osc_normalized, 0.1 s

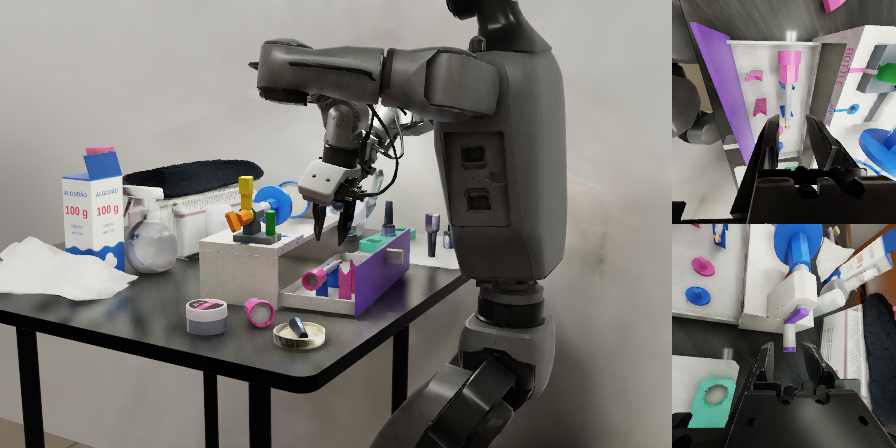R 332 -159 114, 31 66 -69, 86 13 50, 32. L 210 55 95, 15 -3 -99, 98 15 15, 28. Camera -322 1008 340, 47 -86 -21, -88 -48 1

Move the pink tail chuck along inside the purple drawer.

[0.000, 0.000, 0.000, 0.000, 0.000, 0.000, 0.20, 0.003, 0.003, -0.040, 0.000, 0.000, 0.000, 0.33]
